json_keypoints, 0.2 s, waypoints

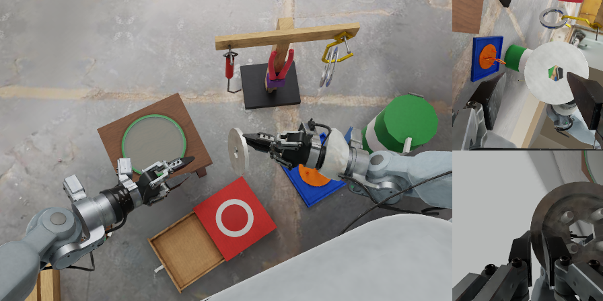R 327 -107 332, 61 79 3, -34 30 -89, 12. L 329 27 290, 15 -91 -39, 28 -34 90, 59. Camera 123 30 1200, 22 -10 -97, -40 -92 0
{"right": {"points": [253.6, -201.6, 327.7, 332.7, -111.8, 345.8, 321.8, -102.2, 317.3]}, "left": {"points": [311.1, 136.0, 337.1, 339.5, 13.4, 325.8, 317.6, 40.6, 254.5]}}

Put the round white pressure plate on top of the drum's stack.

{"right": {"points": [256.0, -193.2, 325.1, 333.2, -101.9, 340.1, 326.5, -95.6, 322.3]}, "left": {"points": [311.0, 136.0, 337.1, 339.6, 13.2, 326.3, 317.5, 40.8, 254.1]}}
